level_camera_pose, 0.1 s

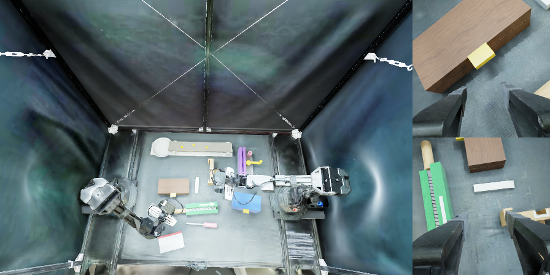R 58 1066 258, -70 71 9, 13 0 99, 39. L -184 1185 190, 20 65 73, 83 28 -48, 36. Camera 1239, 1 90 44, 100 -2 0
R515767315430571509513500599039 L454796297520565573583528452036

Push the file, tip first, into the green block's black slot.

R514766315430571509513500599040 L454799298530554578587518454036
